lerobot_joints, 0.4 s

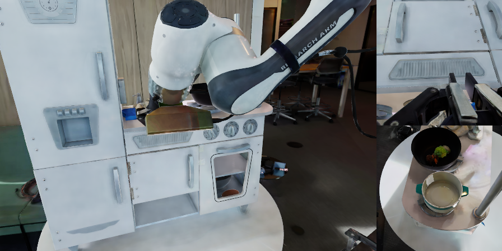R joints 17 1 21 -125 -58 144 93, 548 336 466, 66 -10 -74, 20 98 4, 19. Camera 1 543 669, 83 -45 -32, -48 -87 -3
{"j1.pos": 17.4, "j2.pos": 1.4, "j3.pos": 20.6, "j4.pos": -124.7, "j5.pos": -57.7, "j6.pos": 143.5, "j7.pos": 92.7, "grip.pos": 22}

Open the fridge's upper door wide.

{"j1.pos": 20.6, "j2.pos": 1.0, "j3.pos": 23.3, "j4.pos": -115.4, "j5.pos": -57.6, "j6.pos": 136.4, "j7.pos": 87.0, "grip.pos": 34}
